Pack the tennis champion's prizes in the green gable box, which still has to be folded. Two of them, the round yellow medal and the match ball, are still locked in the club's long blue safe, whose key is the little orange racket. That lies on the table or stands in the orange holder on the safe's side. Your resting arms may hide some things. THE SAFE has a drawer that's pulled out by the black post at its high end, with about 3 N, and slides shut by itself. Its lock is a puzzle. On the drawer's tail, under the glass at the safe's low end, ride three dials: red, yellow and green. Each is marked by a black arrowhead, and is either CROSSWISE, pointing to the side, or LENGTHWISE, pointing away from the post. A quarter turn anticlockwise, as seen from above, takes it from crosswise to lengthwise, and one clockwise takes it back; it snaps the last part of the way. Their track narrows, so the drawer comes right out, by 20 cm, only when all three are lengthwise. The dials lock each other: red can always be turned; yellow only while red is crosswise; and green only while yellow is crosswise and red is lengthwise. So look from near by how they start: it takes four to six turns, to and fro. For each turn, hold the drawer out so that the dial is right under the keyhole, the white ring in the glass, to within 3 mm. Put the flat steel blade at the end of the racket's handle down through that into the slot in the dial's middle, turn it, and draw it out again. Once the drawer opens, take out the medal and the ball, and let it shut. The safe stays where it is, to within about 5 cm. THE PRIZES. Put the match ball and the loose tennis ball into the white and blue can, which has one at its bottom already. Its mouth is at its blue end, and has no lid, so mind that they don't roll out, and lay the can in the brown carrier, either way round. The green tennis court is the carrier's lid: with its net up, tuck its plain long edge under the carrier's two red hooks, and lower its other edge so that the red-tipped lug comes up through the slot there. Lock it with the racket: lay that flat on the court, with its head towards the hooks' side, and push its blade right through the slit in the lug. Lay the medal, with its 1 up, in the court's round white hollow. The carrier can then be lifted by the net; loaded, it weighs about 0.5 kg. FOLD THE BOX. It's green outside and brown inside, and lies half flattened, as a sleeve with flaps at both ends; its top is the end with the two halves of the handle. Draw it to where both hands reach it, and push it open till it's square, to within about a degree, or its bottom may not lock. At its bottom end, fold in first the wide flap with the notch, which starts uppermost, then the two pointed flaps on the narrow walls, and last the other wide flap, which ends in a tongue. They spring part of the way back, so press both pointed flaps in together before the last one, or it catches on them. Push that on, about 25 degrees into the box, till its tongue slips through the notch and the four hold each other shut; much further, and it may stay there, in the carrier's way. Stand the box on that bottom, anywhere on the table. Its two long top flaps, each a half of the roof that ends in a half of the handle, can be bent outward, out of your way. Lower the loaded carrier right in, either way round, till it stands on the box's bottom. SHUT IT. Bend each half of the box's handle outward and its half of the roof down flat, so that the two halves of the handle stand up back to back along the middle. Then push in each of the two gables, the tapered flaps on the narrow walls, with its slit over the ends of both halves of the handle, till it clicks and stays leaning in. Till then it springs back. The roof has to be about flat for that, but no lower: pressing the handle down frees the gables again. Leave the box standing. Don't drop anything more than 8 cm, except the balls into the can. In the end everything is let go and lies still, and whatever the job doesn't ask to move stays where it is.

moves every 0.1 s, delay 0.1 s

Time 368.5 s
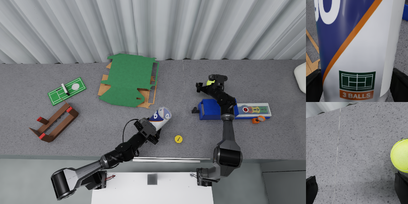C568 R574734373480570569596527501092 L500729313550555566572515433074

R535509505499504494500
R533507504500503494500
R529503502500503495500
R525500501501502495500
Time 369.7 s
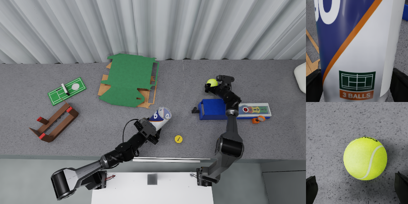C568 R591748377489575566598521493092 L500729313550555566572515433074

R510487497502500497500
R507486497502500497500
R505484497502500498500
R503483496502500498500
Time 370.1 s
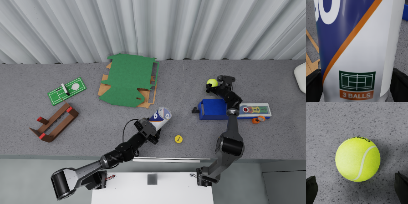C568 R593749378490575565598520493092 L500729313550555566572515433074

R503484495502500498500
R503484495502500498500
R503484495502500498500
R503484495502500498500
R503484495
R503484495502500498500
R503484495
R503484495
R502485495
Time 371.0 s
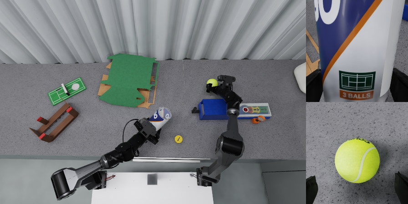C568 R593748378490575566598520493092 L500729313550555566572515433074

R501488496
R500494497
R500497497
R500498497
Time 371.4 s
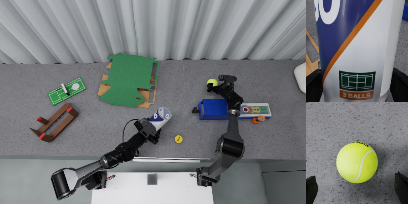C568 R594745377491573567598519493092 L500729313550555566572515433074

R500498497
R500498497
R499498498
R499498498
R499498498
R499499498
R499499498
R499499498
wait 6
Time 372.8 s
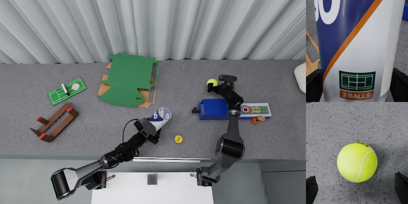C568 R594744377491573567598518493092 L500729313550555566572515433074

hold
R500511509
R500520519
R500526526
R499526530
R498520528
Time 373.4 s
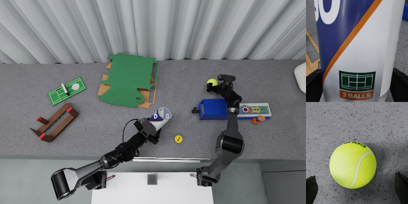C568 R594751381491575565598518492092 L500729313550555566572515433074

R496514525503500499500
R496506518504500499500
R498499512504500500500
R498495508503500500495
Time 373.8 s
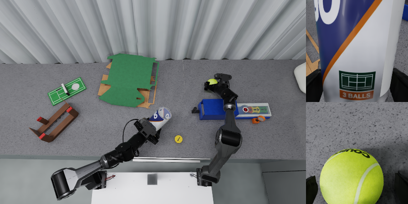C568 R593758386491575565598518493092 L500729313550555566572515433074

R498494507503500499495
R499495506503500499492
R499495506503500499492
R499496506502500499492
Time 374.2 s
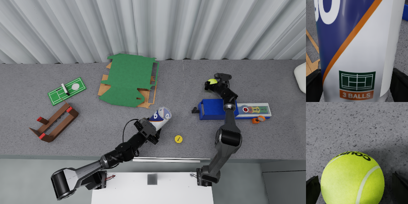C568 R593757386491575566598518493084 L500729313550555566572515433074

R499496505502500500492
R498496505502500500492
R498496505502499499492
R498496505502499499492
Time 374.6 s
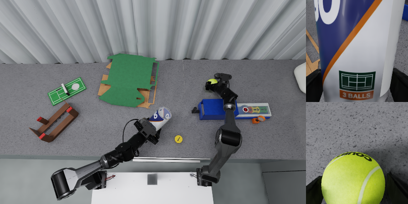C568 R593757387491575566598518493072 L500729313550555566572515433074

R498496505502499499492
R498496505502500500492
R498496505502500500495
R498496505502500500495
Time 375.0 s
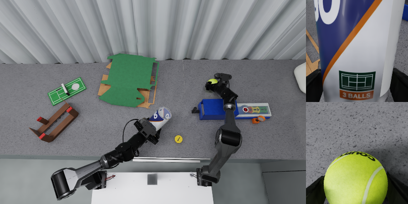C568 R593757387491575566598518493067 L500729313550555566572515433074

R494476500503499500506
R490455495503499500500
R473446491504497502500
R458443490506496503500
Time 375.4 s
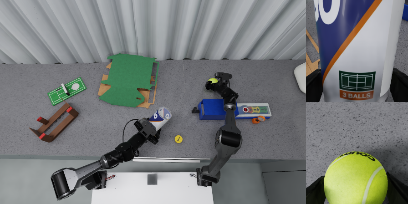C568 R592752386490574566598519493067 L500729313550555566572515433074

R448450489506495504500
R443458488506494505500
R450467487505495505500
R457473486504496504500
